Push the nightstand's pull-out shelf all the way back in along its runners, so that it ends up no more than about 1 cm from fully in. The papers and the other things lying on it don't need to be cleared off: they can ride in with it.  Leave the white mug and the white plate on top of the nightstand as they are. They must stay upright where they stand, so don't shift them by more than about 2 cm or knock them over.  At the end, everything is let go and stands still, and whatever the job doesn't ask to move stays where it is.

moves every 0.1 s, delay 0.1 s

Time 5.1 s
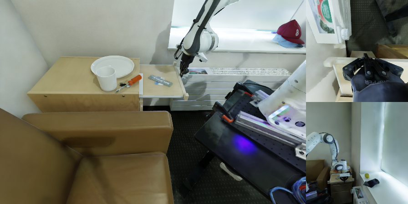C546 R551634440490599500507501400000e596475395

R418501494498501502500
R420501495
R421501495498502502500
R421501495
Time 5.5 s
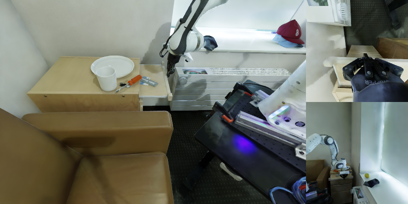C546 R529634438487599499507500400000e588480392

R420502495499502502500
R425502496
R430502496
R441502497500501500500
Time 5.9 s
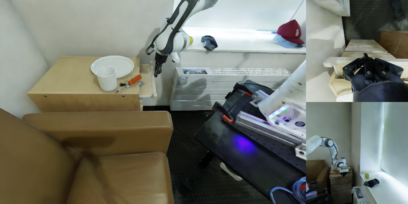C546 R509634437483599499506500400000e581486389

R450502498
R461502498
R469502499500501499500
R477502499
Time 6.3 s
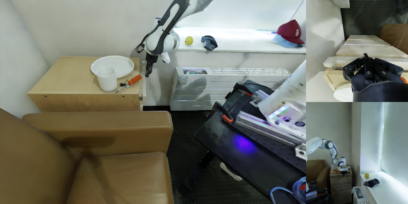C546 R497634437481598499506500400000e576491387

R483502500
R488501500
R492501499
R493500499
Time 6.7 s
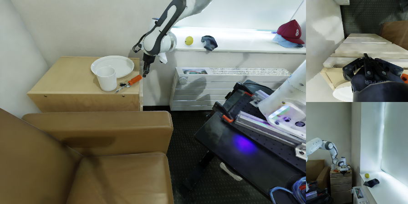C546 R494634437481598498506500400000e575493387

R493499498
R493498498
R494498498
R494498498
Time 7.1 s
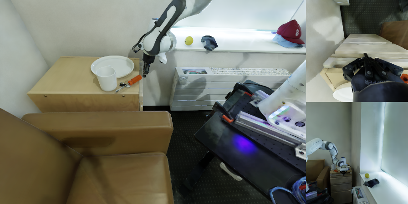C546 R494635437482598498506499400000e575494386

R494498498
R494498498
R493498498
R493498498
